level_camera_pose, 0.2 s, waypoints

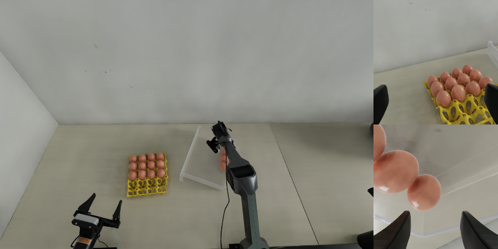R 249 891 598, 35 89 29, -57 -4 82, 49. L -287 753 223, 18 12 98, 97 13 -19, 99. Camera 968, 2 78 63, 100 -3 0
R562723400535589529443496582049 L428688306518512598597513481099

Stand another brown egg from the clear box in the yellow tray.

R565732400534591524441501580048
